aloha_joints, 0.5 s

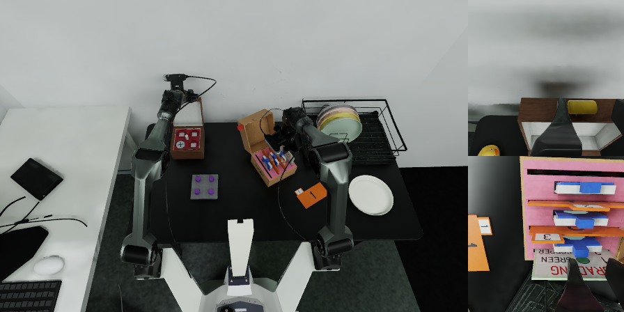R joints 12 123 -91 1 60 -107, 419 -214 136, 2 1 -100, 89 46 2, 29. L joints -10 142 -132 10 37 -18, 655 200 230, 72 -2 -69, -3 -100 0, 49. Camera -167 10 1078, 51 -2 -86, -5 -100 -1
[-0.179, 2.486, -2.295, 0.183, 0.652, -0.307, 0.49, 0.209, 2.147, -1.594, 0.016, 1.046, -1.868, 0.29]

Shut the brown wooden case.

[-0.173, 2.577, -2.419, 0.175, 0.713, -0.296, 0.50, 0.209, 2.147, -1.594, 0.016, 1.046, -1.868, 0.30]
